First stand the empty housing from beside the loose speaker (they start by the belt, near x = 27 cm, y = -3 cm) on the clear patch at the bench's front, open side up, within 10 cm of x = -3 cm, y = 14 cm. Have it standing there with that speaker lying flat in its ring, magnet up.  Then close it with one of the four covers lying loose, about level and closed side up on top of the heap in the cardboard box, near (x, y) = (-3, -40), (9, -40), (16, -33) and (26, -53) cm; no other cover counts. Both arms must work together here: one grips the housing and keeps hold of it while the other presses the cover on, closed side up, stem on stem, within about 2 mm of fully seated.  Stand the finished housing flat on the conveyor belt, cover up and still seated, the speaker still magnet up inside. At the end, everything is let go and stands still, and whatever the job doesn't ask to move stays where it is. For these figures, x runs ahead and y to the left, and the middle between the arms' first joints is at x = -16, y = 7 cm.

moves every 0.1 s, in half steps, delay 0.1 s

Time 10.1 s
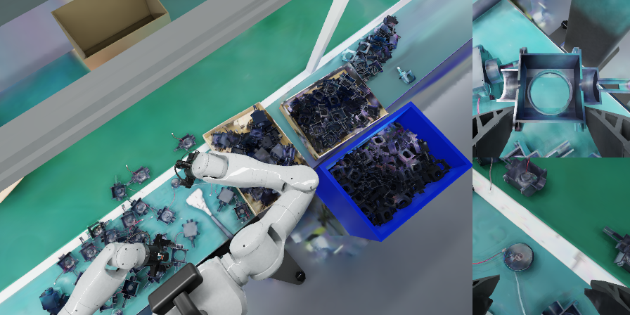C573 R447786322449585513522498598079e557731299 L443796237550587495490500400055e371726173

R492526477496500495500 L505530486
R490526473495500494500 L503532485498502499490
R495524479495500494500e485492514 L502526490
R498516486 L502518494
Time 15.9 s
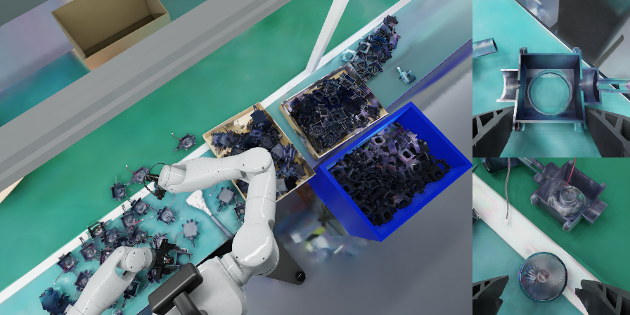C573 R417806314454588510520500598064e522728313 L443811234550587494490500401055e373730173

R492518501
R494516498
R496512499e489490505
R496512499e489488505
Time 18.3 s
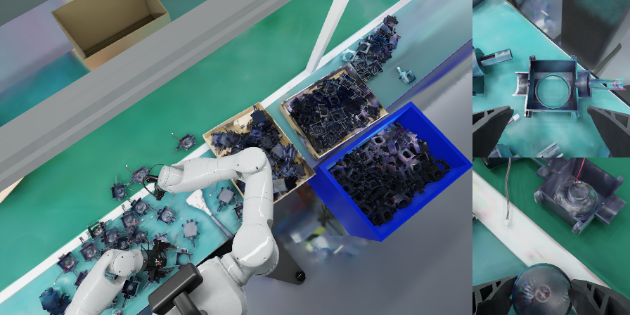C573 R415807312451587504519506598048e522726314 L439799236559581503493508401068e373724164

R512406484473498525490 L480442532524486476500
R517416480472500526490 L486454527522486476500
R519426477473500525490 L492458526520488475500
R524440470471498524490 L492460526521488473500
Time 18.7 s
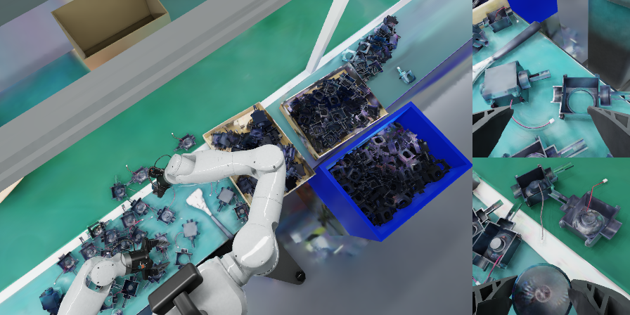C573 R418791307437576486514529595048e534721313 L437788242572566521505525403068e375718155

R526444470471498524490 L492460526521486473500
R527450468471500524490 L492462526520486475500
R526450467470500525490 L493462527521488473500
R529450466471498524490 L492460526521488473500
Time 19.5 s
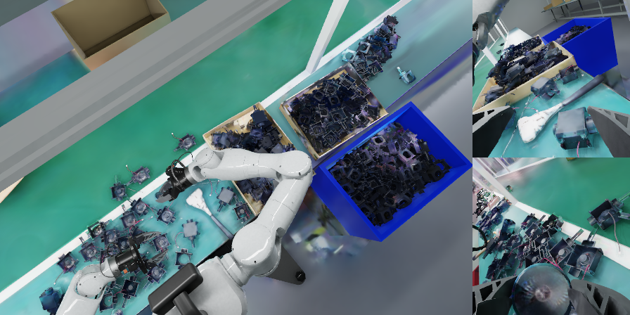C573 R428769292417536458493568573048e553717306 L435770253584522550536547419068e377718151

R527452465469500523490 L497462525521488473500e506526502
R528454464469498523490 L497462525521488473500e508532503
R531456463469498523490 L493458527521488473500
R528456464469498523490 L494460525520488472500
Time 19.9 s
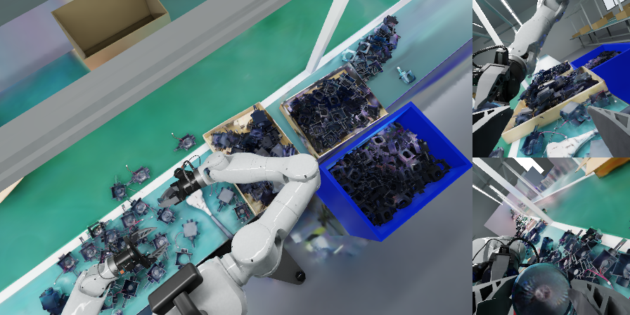C573 R433758285413511451478580556048e558716303 L435761259581497558552550431068e377723152

R528456464469498523490 L494460525521488473500
R528454464471498524490 L496460527521488473500
R528454464469498523490 L496460527521488473500
R522464469475498519490 L496468519518490478500
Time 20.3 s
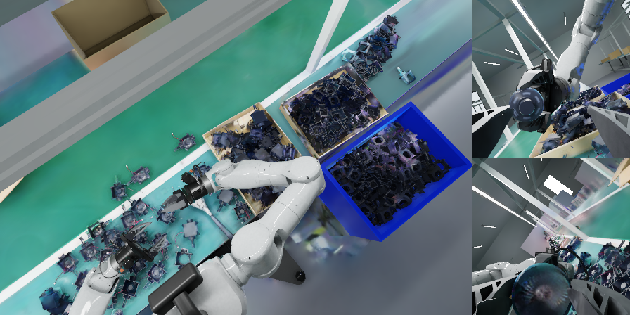C573 R439748277415485450463585538048e561717302 L434752264573472562567548444068e379730154

R517474475481498513490e506514492 L496476517514492483500
R508484486490498508490 L493486510507496490500
R502492494 L495496504
R501496498
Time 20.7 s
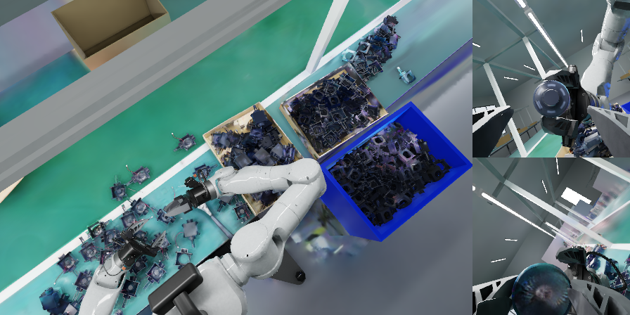C573 R441745274416476451458585531048e561718301 L434749266569463563572546448068e383738154

hold
hold
hold
hold
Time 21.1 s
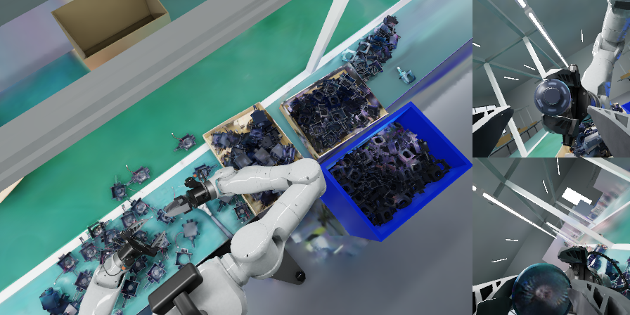C573 R441745274416476451457585530048e561719301 L433749266569463563572546449068e383738154

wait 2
L510496507500500500470
L520492517500500500470
L523486519501500498482
L520486517
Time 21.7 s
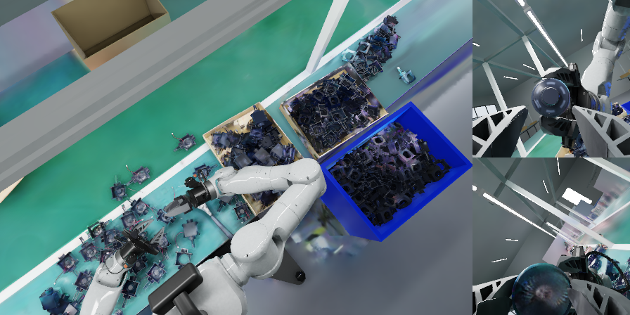C573 R441745274416476451457585530048e561719301 L437748268569463563572546448039e384740155

L517488514e516524499
L509492509e517520497
L504492508
L506494509
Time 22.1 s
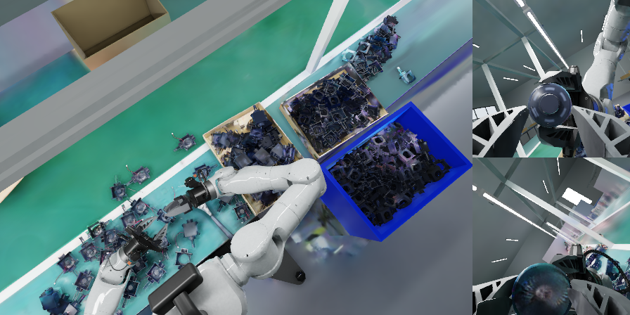C573 R441745274416476451457585530048e561719301 L439747270569463562572546449039e386743156

L510494507
L507494507
L504494505e512514496
L504494505e515516496
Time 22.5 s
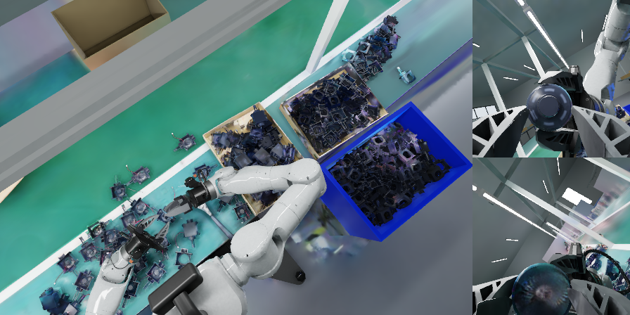C573 R441745274416476451457585530048e561719301 L441746272569463562572547448039e387745156

L505494506
L505494506
L503496502
hold
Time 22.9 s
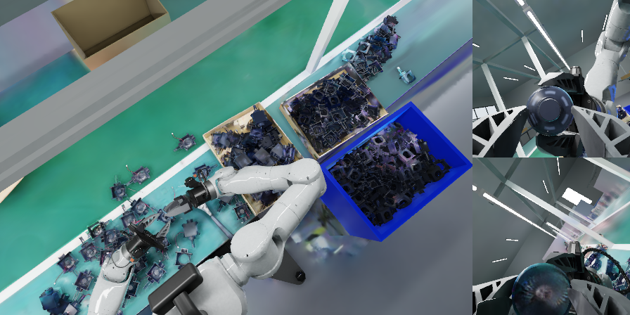C573 R441745274416476451457585530048e561719301 L441745273569462562572546448039e388747156

hold
hold
L499498502500498500462
L499498502500498500462
L500500500500500500476
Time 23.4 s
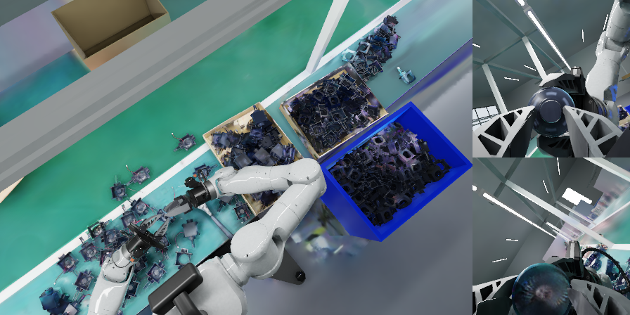C573 R441745274416475451457585530048e561719301 L441745273568462563572546449021e388747156

L500500500500500500484
L500500500500500500484
L500500500500500500484
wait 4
R500500500500500500523
R500500500500500500523
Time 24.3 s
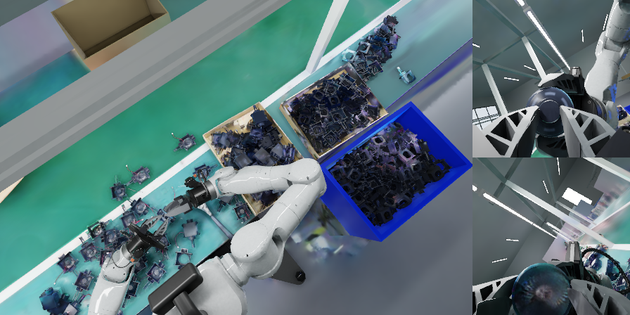C573 R441745274416475451457585530049e561718301 L442745273568462563572546449017e388747156

R500500500500500500520
hold
hold
hold
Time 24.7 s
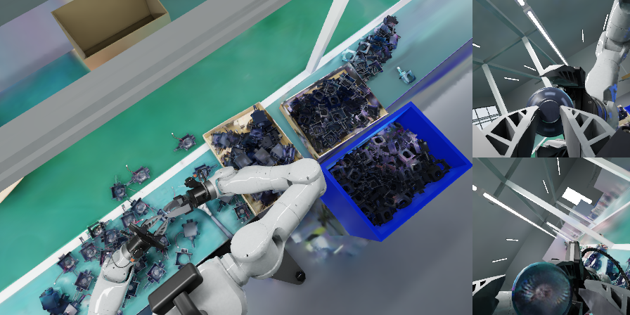C573 R441745274416476451457585530070e562718300 L441745273568462563572546449017e388746155

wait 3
R510502514502502497500 L492502487497502505490
R521502529504504491500 L482504473493504510490
R534502546509506484500 L480510462487506518490
R541500553513508482500 L484516457483508525490
R544504555514512480500 L493524461482508526490e487444466
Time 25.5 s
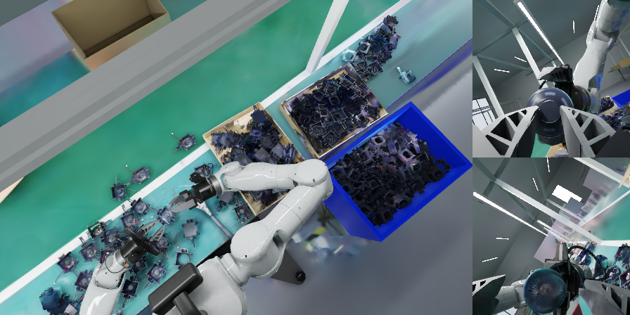C573 R447746282413486453467587536070e567711297 L438748266574477563565549441017e384737151

R548508551515512479500 L503526465482510526490e494456474
R550510547517512475500 L509530470480510525490
R551510546518512474500 L510530472480510525490
R552510544517512473500 L511530474482510526490
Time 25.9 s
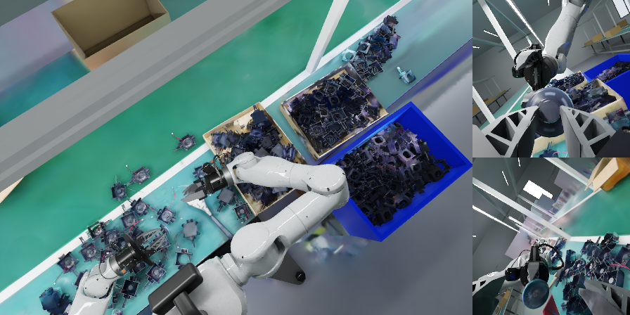C573 R458749291409507460486587547070e574700289 L439755259581500559551550430017e382727146

R552512544518512471500 L510530475482510526490
R552512544520512472500 L513530475482510526490
R552510544518512474500 L513530475482510526490
R554512545518512474500e508446461 L511528474482510526490
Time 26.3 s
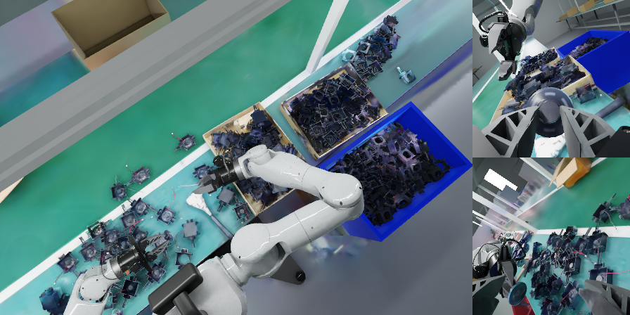C573 R469752300409530470508581558070e579690280 L441763254582524551536547420017e381722145

R551512546518512474500e504448463 L510528475483510525490
R553516542516512470500 L510530475483510525490
R554514541516512470500 L512530476482510526490
R553512542517512473500 L513528475482510526490
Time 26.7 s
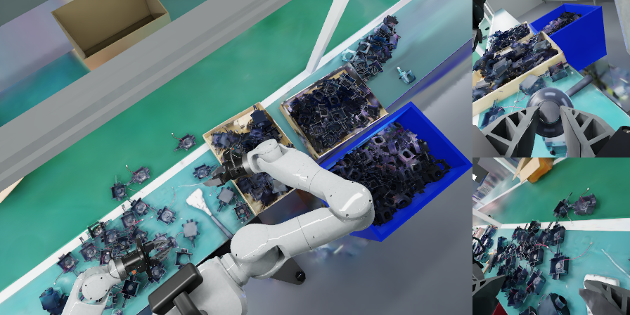C573 R480755309416551483529570565070e580681273 L443770248579546541523540411017e380720145

R553512542518512474500 L514526476483510525490
R553512542517512473500 L513528475483510525490
R553512542517512473500 L513530475483512525490
R553512542518512471500 L514530476483512525490
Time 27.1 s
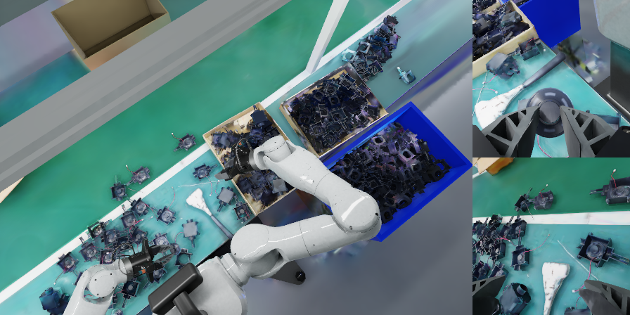C573 R491758318426568498547554569070e580675267 L445777242570566527509529405017e380724149

R553514542518512471500 L516528477483510525490
R553512542517512473500 L516532477481510523490
R554514541515512472500 L514536476481510523490e503554544
R551518538516512470500e488474496 L512542479482510522490e503550548
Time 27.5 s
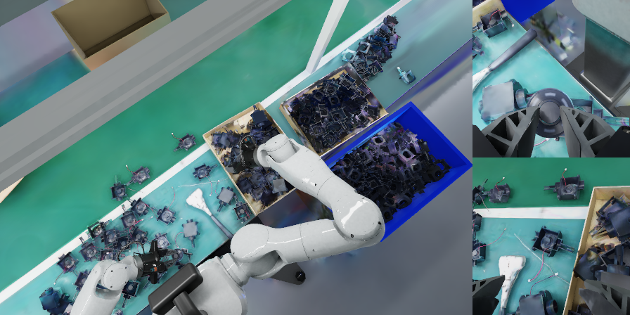C573 R501761326440580511562537570070e579672264 L446784238559579514500518402017e379731155

R543520533517510473500e487478501 L515542482483510520490
R525516517510506482500 L511528488488508514490
R516516512508506486500 L509524494493506507490
R514520512509506484500 L502530497493504510490e492502529
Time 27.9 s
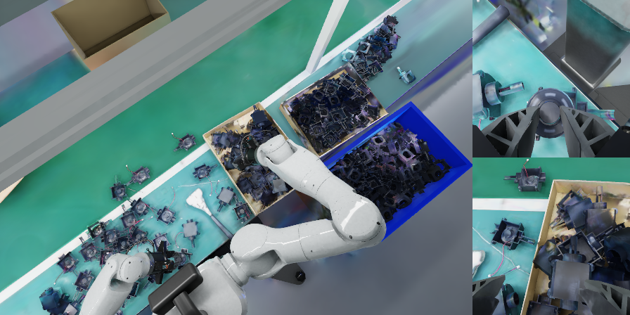C573 R509765333457587524572517567070e578669264 L448792235548588502492507401017e379738164

R509520509509504487500 L505528493491502509490e489496529
R505518506507504490500 L502524497494504508490
R503512502503504492500 L501516498
R500510500502502494500 L501512498
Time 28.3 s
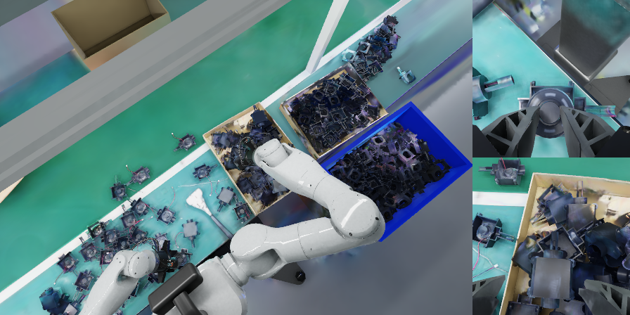C573 R511768335465589530575508565070e577669265 L448797234544590498490502401017e378739168

R500510500503500495500 L500512500498500503490e491488513
R498512499503502495500 L501512498e487486518
R498512499503502495500 L500510500
R497512498502502497500 L500510500499502502490
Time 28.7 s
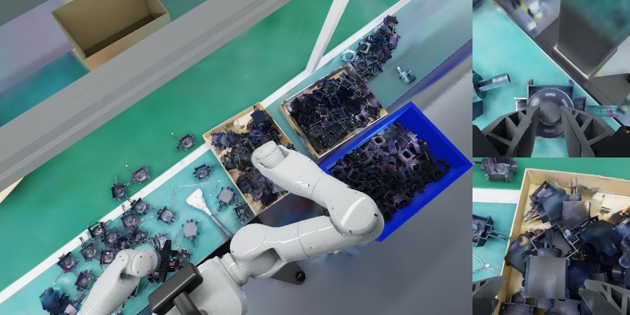C573 R512770335470590533577503564070e577669267 L448799234543590496490501401017e377738170

R498510499502502497500 L500510500
R498510499501500496500 L502506501499502502490
R498506499 Le492490514
Le492488511
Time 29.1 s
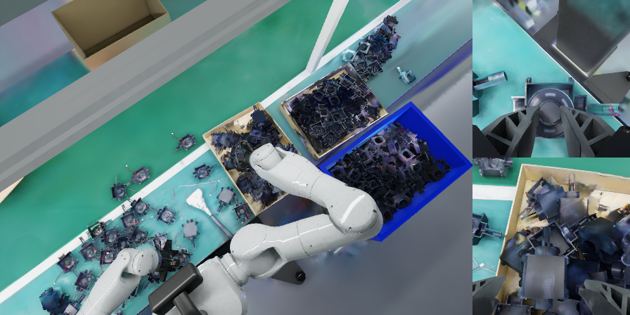C573 R512772335472590534577500563070e577670268 L448800234542591495489500401017e377738171

hold
hold
hold
R499510502504502505500 L500502500
R498522503505502511500 L503504500
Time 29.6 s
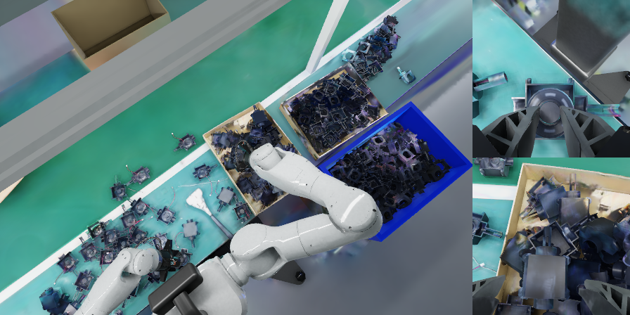C573 R512772335472589535577500563070e577670268 L448800234541591495489500401017e376737172

R500538500507502515500 L504510498
R502544504509504519500 L505512496
R503548500506504516500 L504514498e495492507
R503546502505502513500 L503514500e494490508
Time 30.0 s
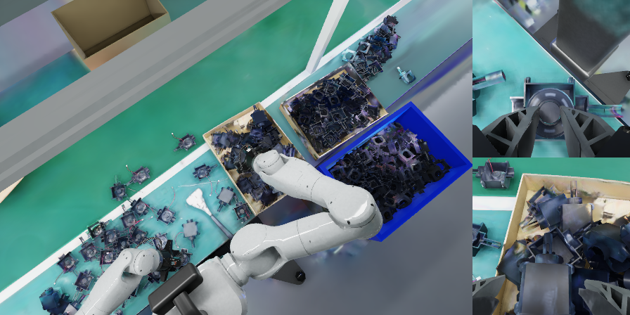C573 R511780337461582541578505562070e578673270 L449803234542591495489500401017e376737172

R500540500505502511500 L500516500
R503536500501502506500 L501516498
R500522500 L503510500
R499518502 L504510498
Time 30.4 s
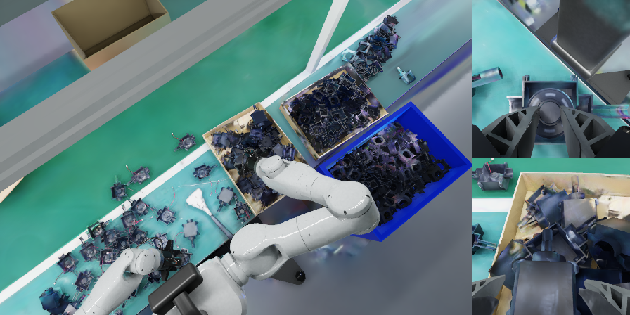C573 R510786337457580543578508562070e578676273 L448805234541591495489500401017e376736173

R498518503 L503512500
R500514500499500502500 L504510498
R500512500 L503508500
R500514503 L503508500
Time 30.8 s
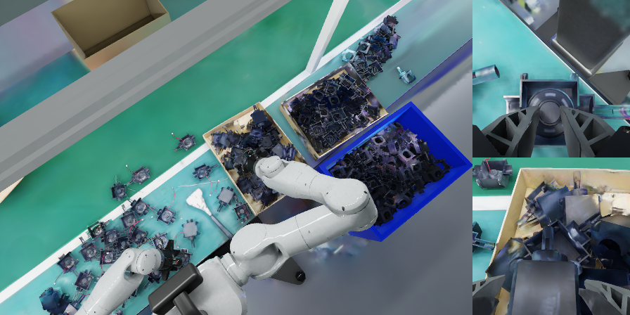C573 R510789337457579543578509562070e578678275 L448807234541591495489500401017e376737173

R499514502 L503508500
R500512503 L504508498e495494507
R502510501 L503508500e495492507
R502512501 L500506500
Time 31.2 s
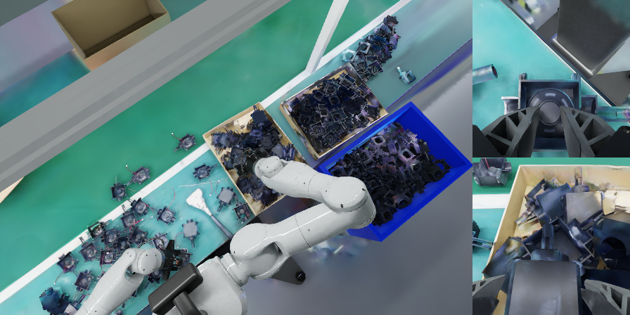C573 R509790338457579543578509562070e578680277 L449809234541591495489500401017e376736173

R500510500 L500504500
R500506500
hold
hold
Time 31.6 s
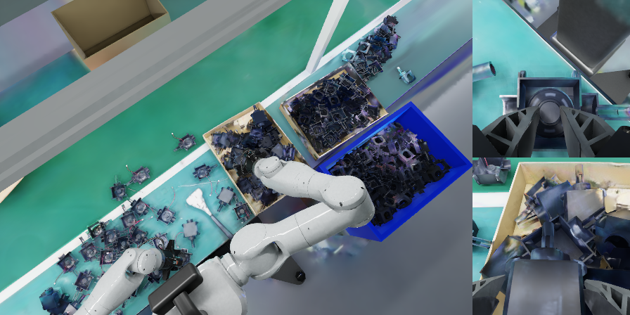C573 R509792338457579543578509562070e578681278 L448809234541591495489500401017e376736174

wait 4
R502500501500500500460 L503500500500498500514
R503500502500500500460 L501500498500498500508
R502500501500500500460 L501500498498500499505
R502500501500500500460
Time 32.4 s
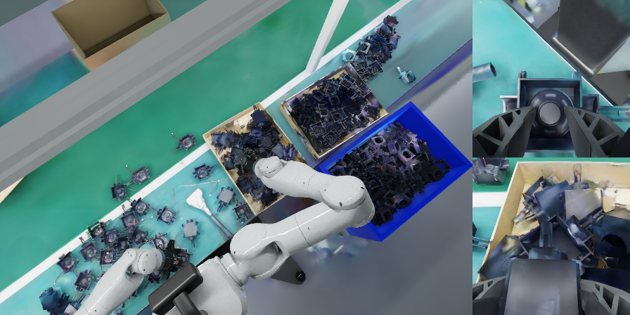C573 R510792338457579543578509562059e578681278 L449809233542591495489499401025e376736174

R502500501500500500460 L496492502
L493484503
R500492500 L485474504
R500486500 L482468505
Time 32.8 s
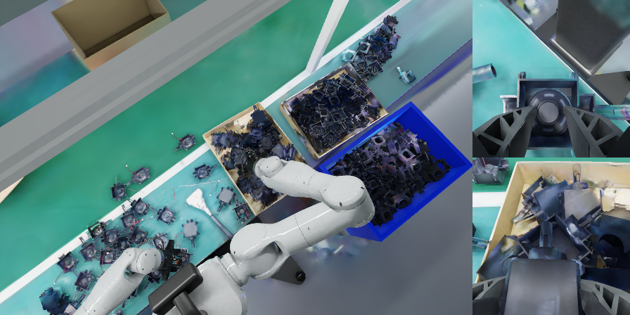C573 R510792338457579543578509562059e578680276 L448807233542591494489499401025e375734173

R498452499 L478456507501500491500
R494422501 L477446506501500481500
R495418507 L471454509500498483500
R497430505 L474466509499498487500
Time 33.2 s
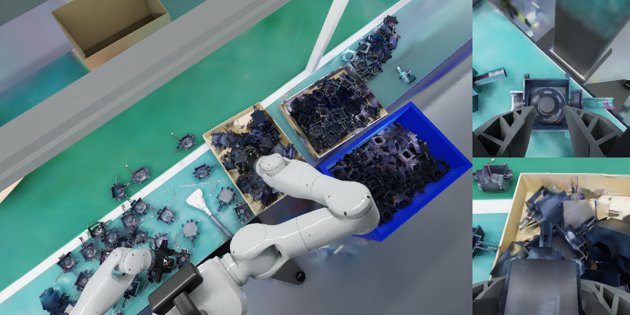C573 R510783338457580542578509562059e578675272 L445798233550586494488499401025e374731169

R496460502 L485482507500498493500
R495484504 L492494504
R496496499
R497496500
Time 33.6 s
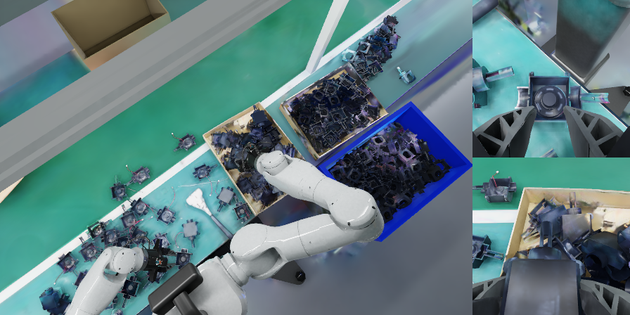C573 R510776338457579543578509562059e578672268 L443795234554584494489500401025e374729167

R497496500
R497496500
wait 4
R490498486502490501490 L494506501499500492540
R481498472503478500490 L489510502498500486540
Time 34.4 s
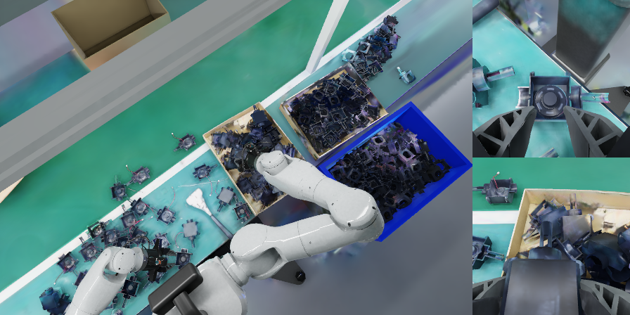C573 R509775337455579542576509564059e578671267 L443795234556582494489500401038e374729167

R473500454501470498490 L478520504497498480530
R469500447500464497490 L478522504497498476510
R466496447501460498490 L476526503496498475500
R466496447501462498490 L476524503494498477500
